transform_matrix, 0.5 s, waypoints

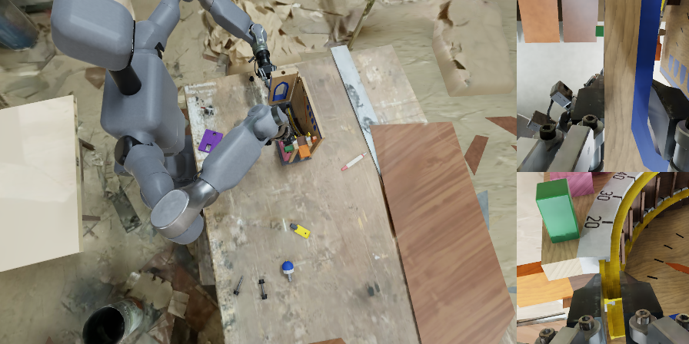R 563 -137 219, 48 17 -86, -16 98 10, 13. L 502 139 164, 15 -99 -5, 99 16 -1, 25. Camera 379 -507 1088, 3 26 -96, 100 -8 1
right matrix: -0.864 -0.164 0.477 0.563 -0.091 0.981 0.171 -0.137 -0.496 0.104 -0.862 0.219; gripper: 0.013
left matrix: -0.016 0.988 0.155 0.502 0.044 0.155 -0.987 0.139 -0.999 -0.009 -0.046 0.164; gripper: 0.025

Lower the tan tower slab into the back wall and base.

right matrix: -0.863 -0.163 0.478 0.563 -0.090 0.981 0.172 -0.137 -0.497 0.106 -0.861 0.219; gripper: 0.000
left matrix: -0.008 0.988 0.156 0.508 0.027 0.156 -0.987 0.126 -1.000 -0.004 -0.028 0.165; gripper: 0.000
